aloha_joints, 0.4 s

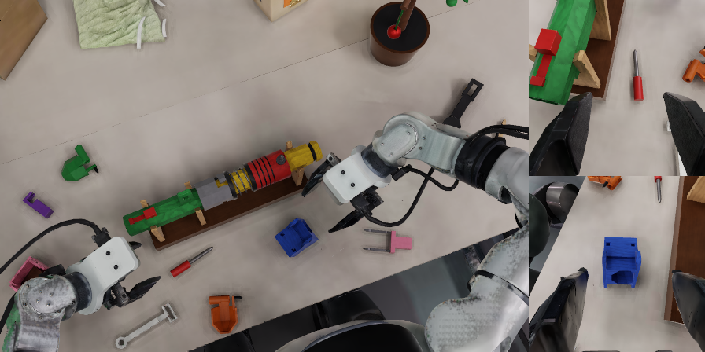R joints -74 -70 95 3 52 -17 59, 236 -85 100, -19 73 -66, 95 29 5, 60. L joints -63 97 -92 -1 -59 -12 -53, 242 183 103, 19 -68 -71, -97 -25 -3, 50. Camera 66 65 940, 28 -10 -96, -33 -94 0
[-1.099, 1.700, -1.600, -0.026, -1.023, -0.210, -0.916, 0.63, -1.289, -1.214, 1.652, 0.053, 0.904, -0.291, 1.032, 0.75]

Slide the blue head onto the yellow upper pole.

[-1.418, 1.549, -1.481, -0.049, -0.898, 0.303, -1.094, 0.63, -1.600, -1.196, 1.704, -0.317, 0.835, 0.285, 0.885, 0.75]
